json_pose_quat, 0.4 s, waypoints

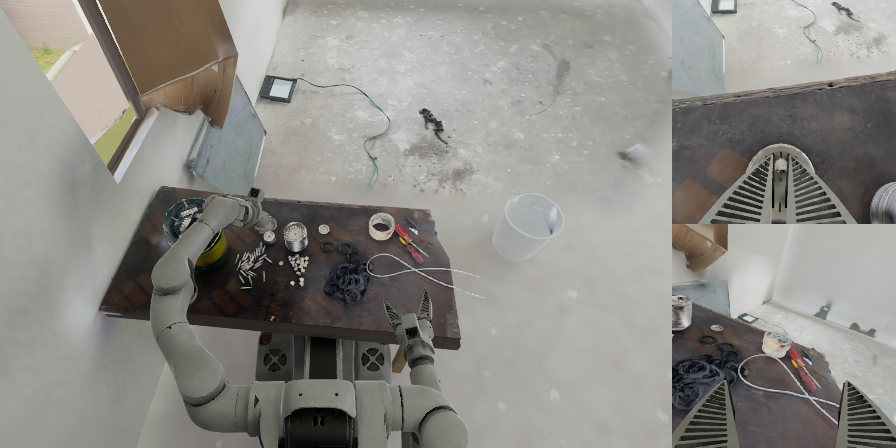R 368 -255 177, 93 2 -36, 13 -94 30, 119. L 746 223 44, 49 -14 -86, -27 -96 1, 14. Camera -146 -13 1354, 55 -2 -83, -1 -100 2
{"right": {"position": [0.368, -0.255, 0.177], "rotation": [0.089, 0.811, 0.143, 0.560], "gripper": 0.119}, "left": {"position": [0.746, 0.223, 0.044], "rotation": [0.038, 0.955, -0.129, 0.264], "gripper": 0.014}}

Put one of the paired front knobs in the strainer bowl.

{"left": {"position": [0.748, 0.223, 0.030], "rotation": [0.037, 0.955, -0.129, 0.264], "gripper": 0.010}}
